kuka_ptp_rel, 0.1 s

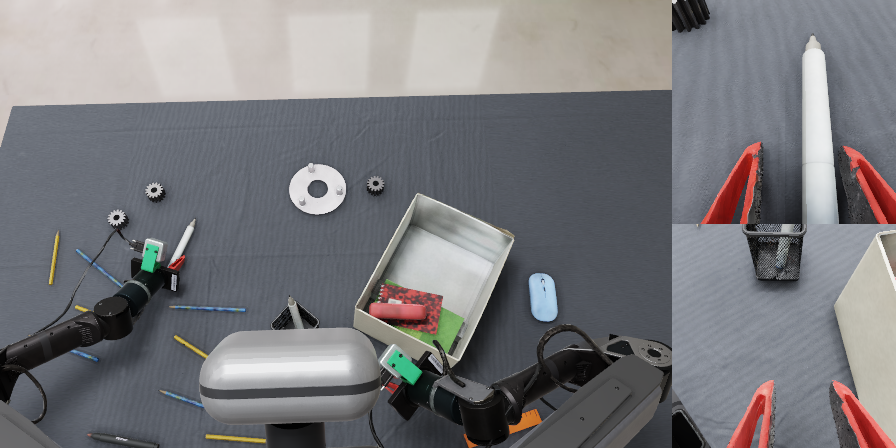R joints 8 121 -5 -68 -86 61, 207 -151 177, 43 48 -76, 75 -66 1, 30. L joints -4 125 -79 -85 -30 99, 527 309 13, 77 -28 -58, -35 -94 -1, 39. Camera 27 -46 1208, 43 -2 -90, -5 -100 0

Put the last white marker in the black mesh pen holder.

R: GRIP(30.3)
L: PTP_REL {A1 -0.01, A2 0.03, A3 -0.26, A4 -0.02, A5 0.57, A6 0.31}
L: GRIP(0.0)
